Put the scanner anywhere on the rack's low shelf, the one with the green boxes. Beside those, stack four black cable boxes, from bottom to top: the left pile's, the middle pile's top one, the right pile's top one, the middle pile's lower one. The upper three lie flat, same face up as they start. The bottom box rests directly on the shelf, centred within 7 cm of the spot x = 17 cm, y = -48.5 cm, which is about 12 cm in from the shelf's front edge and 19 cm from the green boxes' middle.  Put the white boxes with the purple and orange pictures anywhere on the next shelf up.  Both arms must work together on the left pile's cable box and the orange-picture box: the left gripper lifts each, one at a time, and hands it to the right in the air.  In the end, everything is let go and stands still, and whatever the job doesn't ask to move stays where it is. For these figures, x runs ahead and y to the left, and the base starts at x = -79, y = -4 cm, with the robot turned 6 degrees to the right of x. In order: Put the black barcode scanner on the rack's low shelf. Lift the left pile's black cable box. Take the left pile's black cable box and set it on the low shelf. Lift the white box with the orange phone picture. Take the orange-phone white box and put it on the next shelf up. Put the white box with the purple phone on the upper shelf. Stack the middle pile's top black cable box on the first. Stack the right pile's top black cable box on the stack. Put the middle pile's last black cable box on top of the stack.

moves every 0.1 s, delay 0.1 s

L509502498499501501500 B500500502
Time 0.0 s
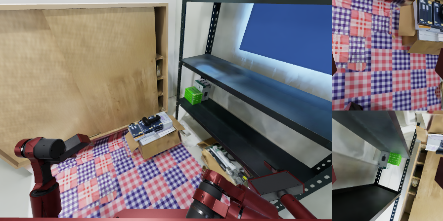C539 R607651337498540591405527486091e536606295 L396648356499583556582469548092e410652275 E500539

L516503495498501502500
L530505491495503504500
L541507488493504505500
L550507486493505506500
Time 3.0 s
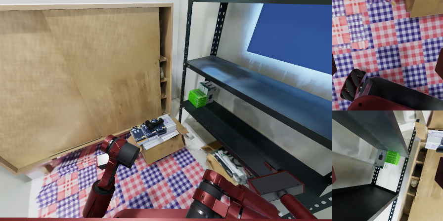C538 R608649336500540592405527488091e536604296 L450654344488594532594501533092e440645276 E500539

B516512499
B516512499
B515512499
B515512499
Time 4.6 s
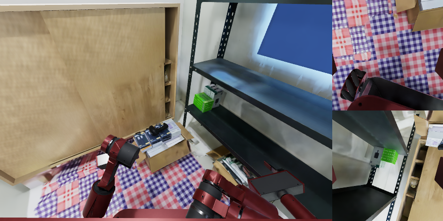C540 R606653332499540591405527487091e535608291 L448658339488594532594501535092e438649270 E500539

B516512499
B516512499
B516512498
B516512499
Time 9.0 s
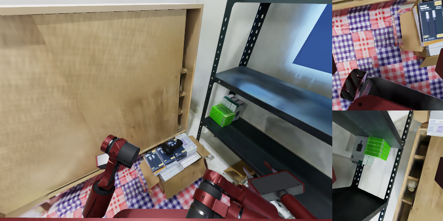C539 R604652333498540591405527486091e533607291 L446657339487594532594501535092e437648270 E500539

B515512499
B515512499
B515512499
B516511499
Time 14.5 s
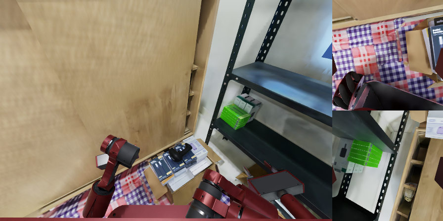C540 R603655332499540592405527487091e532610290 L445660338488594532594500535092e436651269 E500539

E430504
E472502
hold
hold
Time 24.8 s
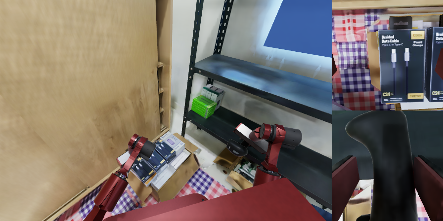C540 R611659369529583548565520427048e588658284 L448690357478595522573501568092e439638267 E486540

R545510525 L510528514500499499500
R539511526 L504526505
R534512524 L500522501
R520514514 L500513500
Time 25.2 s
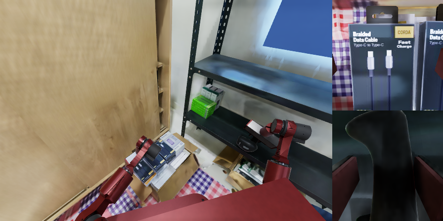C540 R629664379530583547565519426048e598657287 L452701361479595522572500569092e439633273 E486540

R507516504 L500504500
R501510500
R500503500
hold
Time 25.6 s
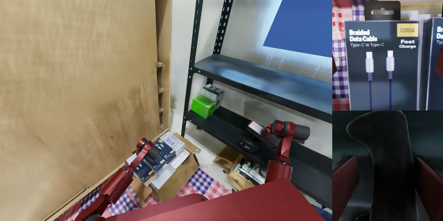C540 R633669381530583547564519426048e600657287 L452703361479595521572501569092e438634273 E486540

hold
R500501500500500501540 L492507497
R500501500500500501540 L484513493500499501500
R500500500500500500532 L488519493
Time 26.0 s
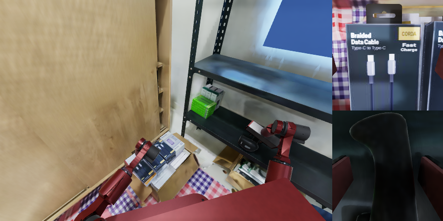C540 R633668381529583547564519426074e600657287 L450704361479595522571500570092e437635272 E486540

R500500500500500500505 L495521497
R497493497501500498500 L499512499
R493486493503501496500 L500503500
R489479489505502495500 L497501497
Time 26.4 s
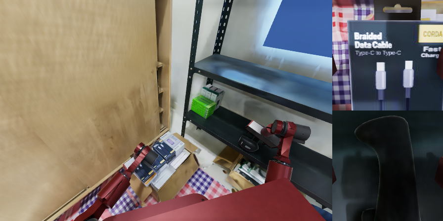C540 R632666381531582548565519426092e600657286 L448710360478595522571501570092e436637270 E486540

R485476486506502494500 L495500495
R478473480507501492500 L494501493
R472472475507501490500 L494501493
R459479474504496491500 L497490497
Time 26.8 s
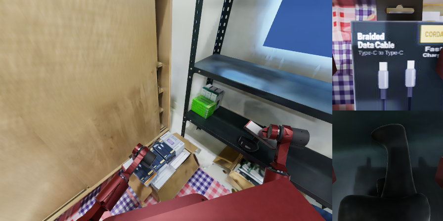C540 R624655374541573555565519427092e595659281 L446710359479595522571499571092e435638269 E486540

R449486475500492492500 L500479500
R442493476497488492500 L508479508500499500500
R439497478496486492500 L514483513
R437500480496484494500 L509496510
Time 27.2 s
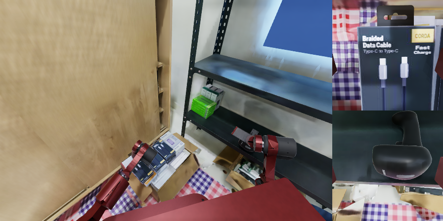C540 R602650364542568560576510436092e587661273 L447703359477595521571501571092e436637269 E486540

R435502483496483495500 L503510504
R434505487497482496500 L500510500
R434507491499481498500 L500503499
R434509493499480499500
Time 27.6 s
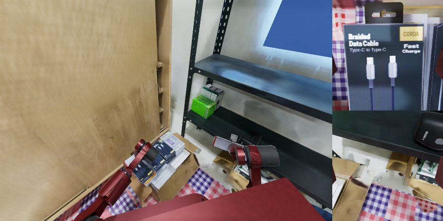C540 R575651357530568567590501457092e579661268 L449705360478595521571501571092e437635272 E486540

R433510495499479499500
R437510496500480500500
R442509497500482500500
R458507498500487500500
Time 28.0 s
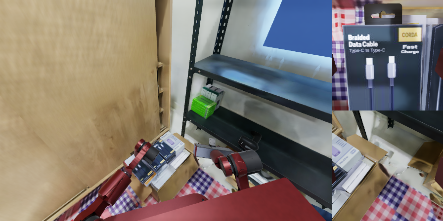C540 R548654356511568572599500485092e576661263 L449705361478595521571501571092e437635272 E486540

R472505498500491500500
R487503499500496500500
R497501500
hold
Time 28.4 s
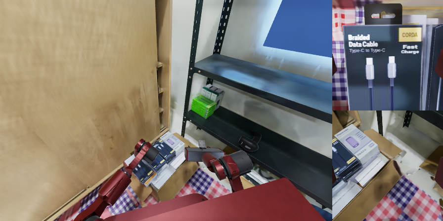C540 R538656355503568573600500496092e575661263 L449705361478595521571501571092e437635272 E486540

hold
L498503499500499500500
L497506498500498500500
L498511499
L499515500
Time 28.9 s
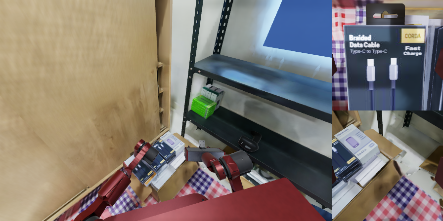C540 R538656355503568573600500496092e575661263 L448706360478595521570501572092e437635272 E486540

L499517500
L500517500
L500509500
L499502500
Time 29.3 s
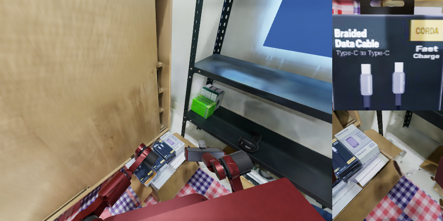C540 R538656355503568573600500496092e575661263 L448713360477595521570501572092e436635272 E486540

hold
hold
hold
L500500500500500500493
L500501500500500500493
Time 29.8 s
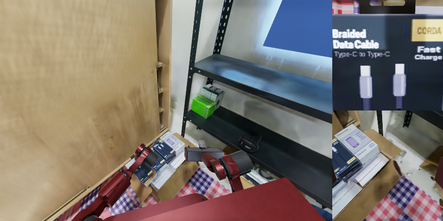C540 R538656355503568573600500496092e575661263 L448713360477595521569501572090e436635272 E486540

L501500501500500500487
L500500500500500500493
L500500500500500500487
L500501500500500500493
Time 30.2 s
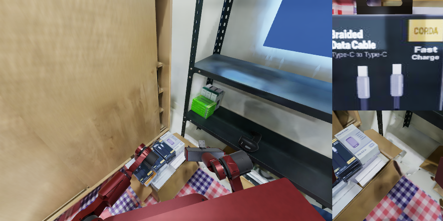C540 R538656355503568573600500496092e575661263 L448713360477595521570501572086e436635272 E486540

L500500500500500500493
L500500500500500500493
hold
L500489500
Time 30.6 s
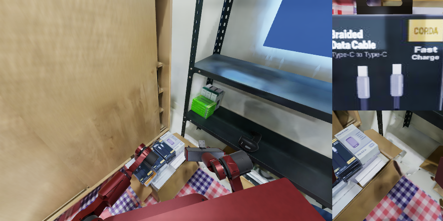C540 R538656355503568573600500496092e575661263 L448713360477595521569501572086e436635272 E486540

L500478500
L500475500
L501474500
L500485500
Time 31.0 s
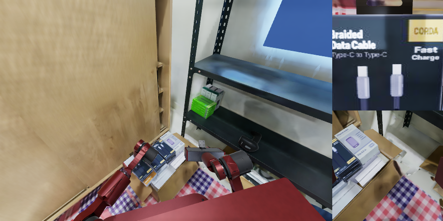C540 R538656355503568573600500496092e575661263 L448705360477595521569501572086e437635272 E486540

L500497500
hold
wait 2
L508493504500504500490
L516485508500508500490
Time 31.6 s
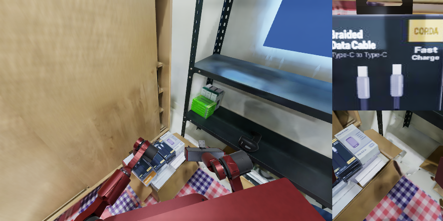C540 R538656355503568573600500496092e575661263 L448702361478595521570500572086e438635272 E486540

R490502497500498500500 L527473513500514500490
R480504495500495500500 L535465517500519500490
R465506491501492500500 L539462520501520499490
R454507488502490501500 L539462520500520499490
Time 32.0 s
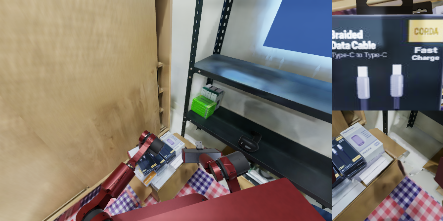C540 R531657354499568573600500501092e574661262 L460690366483595526584500554086e441629276 E486540

R449508486501490501500 L530470515500515500490
R448509486501490500500 L522477512501511500490
R447509486501489500500 L511489506500506500490
R448509486502489500500 L502497502
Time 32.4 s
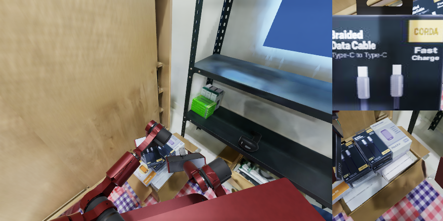C540 R510661348487567573599500517092e570661259 L471679371489595528593501536086e444621281 E486540

R448508486502489500500
R449509487501489500500
R456512496501491501500
R463515503501493501500
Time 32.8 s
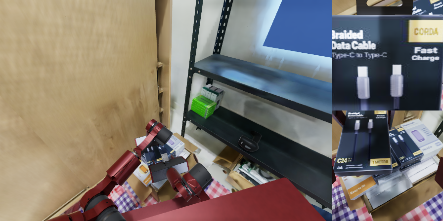C540 R489665343476565572595500532092e565660260 L472679371489595528594501535086e444620282 E486540

R478516510500497500500
R489515515
R496509510
R499502503 Le495502502
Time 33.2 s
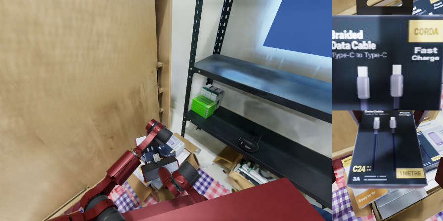C540 R480671347473565571593500536092e563659264 L472679371489595528594501535086e444620282 E486540

Le495502502
hold
hold
hold
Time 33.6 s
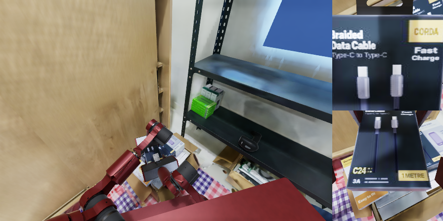C540 R480671348473565571593500536092e563659264 L472679372489595528594501535086e443620283 E486540

hold
R501501500
R503502501
R501506505
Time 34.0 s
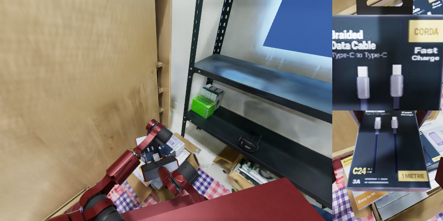C540 R480671348472565571593500536092e563659264 L472679371489595528594501534086e443620283 E486540

R498509509
R496510511
R495511512
R495510512
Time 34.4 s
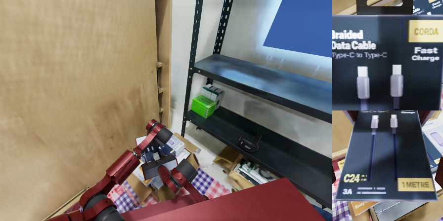C540 R479674351472565571593500536092e564659266 L472679371489595528594501534086e443620283 E486540

R496510511
R498506506
R500502502
hold
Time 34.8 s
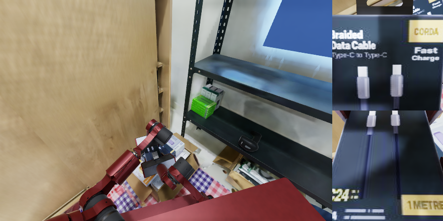C540 R478678355473565571593500536092e563659269 L472679371489595528594501534086e443620283 E486540

hold
R500500500500501499493
R500500500500501499493
R500500500500500500487
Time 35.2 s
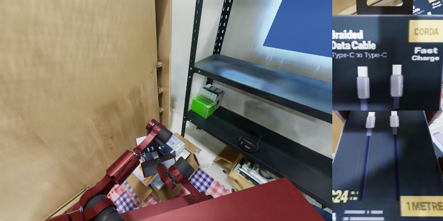C540 R478678355473565571594500535088e563659269 L472679371489595528594501534086e443620283 E486540

R500500500500500500487
R500500500500500500487
R500500500500500500487
R500501500500500500493
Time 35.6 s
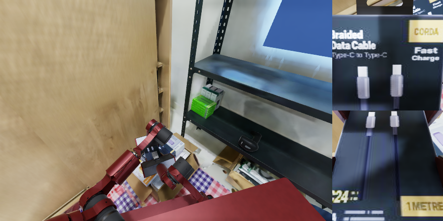C540 R478678355473565571593500536083e563659269 L472679371489595528594501535086e443620283 E486540

R500500500500500500493
R500500500500500500493
hold
hold
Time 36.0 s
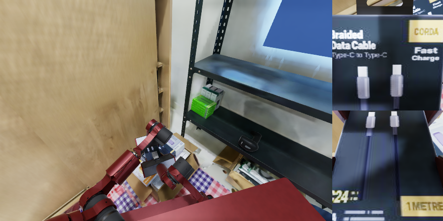C540 R478678355473565571593500536083e563659269 L472679371489595528594501535086e443620283 E486540

hold
L500500500500500500514
L500500500500500500507
hold
hold
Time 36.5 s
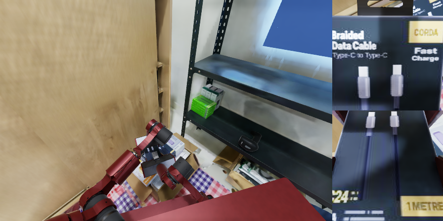C540 R478678355473565571593500536083e563659269 L472679371489595528594501535092e443620283 E486540

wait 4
L501495499
L501491497
L501486495
L502483494
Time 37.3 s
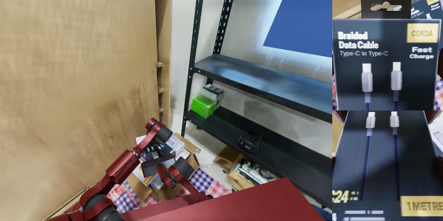C540 R478678355473565571593500536083e563659269 L472676371489595528594501535092e443621282 E486540

L493484490502499496500
L484487485504499493500
R510496504500504500490 L474494478505499489500
R520493508500508500490 L467496475506498486500
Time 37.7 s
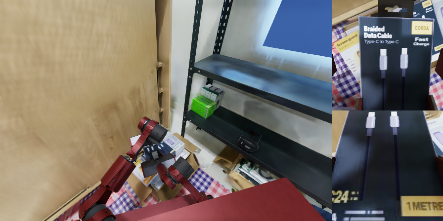C540 R479677355474565571594500535083e563659269 L468668366496594533593491535092e441629276 E486540

R537486515500514500490 L465505473506497484500
R551480521500518500490 L467509474508498482500
R559478524500520500490 L471516475508498481500
R563479525500522500490 L474521476508497480500
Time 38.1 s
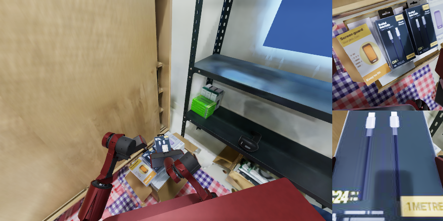C540 R496671362490565575599500514083e562658269 L455669356518589543587465535092e433645259 E486540

R565481524500522500490 L477524478509497480500
R566483524501521500490 L479525478509497480500
R568488523501519500490 L480527478508497480500
R569491522500518500490 L481526479508497480500
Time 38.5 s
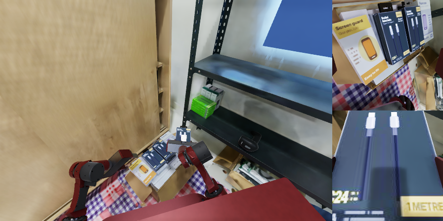C540 R524663372513565575598500482083e563658273 L446678348542573555570436532092e424657237 E486540

R570496521500517500490 L481527480508498480500
R569499520500516500490 L481527481509497480500
R569501520500515500490 L483529483509497480500
R568501521500515500490 L485531485508497480500
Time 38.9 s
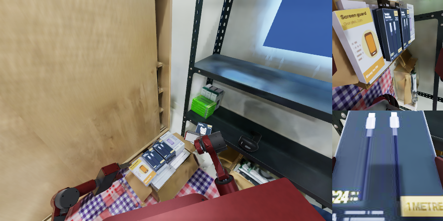C540 R553662381531565569591500459083e570658279 L438689341558549565546414523092e412662218 E486540

R560504526500512499490 L490532492507497481500
R553506531500509499490 L495533497507497483500
R544508536500507500490 L501529504505498487500
R537509539500505500490 L504526510503498489500
